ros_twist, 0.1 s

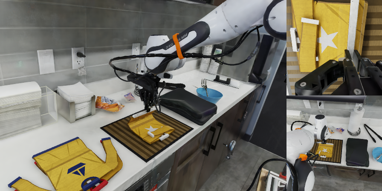R 629 -64 101, 0 2 -100, 99 -13 0, 11. Camera 181 638 538, 52 -75 -41, -79 -60 11

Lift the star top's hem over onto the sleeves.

twist: {linear: {x: -0.135, y: 0.019, z: -0.083}, angular: {x: 0.00, y: 0.00, z: 0.00}}
gripper: {position: 0.000}
